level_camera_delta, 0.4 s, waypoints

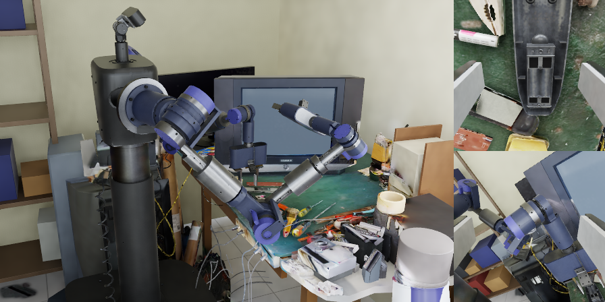R 195 438 1604, -47 2 88, 76 52 39, 70. L 87 810 1821, 1 100 0, -92 1 -39, 62. Camera 876, 0 34 94, 100 0 0

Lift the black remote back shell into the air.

R500500500 L489520505500499500501
